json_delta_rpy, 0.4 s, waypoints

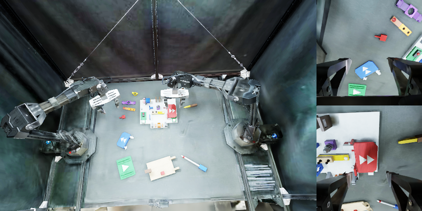R 175 -86 89, -28 2 -96, -4 -100 -1, 62. L 155 263 140, -10 -4 -99, 42 -91 0, 64. Camera -269 8 1036, 44 -1 -90, -5 -100 -2

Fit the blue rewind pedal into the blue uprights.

{"right": {"position": {"x": -52.7, "y": -105.7, "z": 89.4}, "rotation": {"roll": -0.9, "pitch": -10.6, "yaw": -0.1}}, "left": {"position": {"x": -54.7, "y": -31.1, "z": -33.3}, "rotation": {"roll": -5.7, "pitch": 3.8, "yaw": -26.5}, "grip": 0.99}}
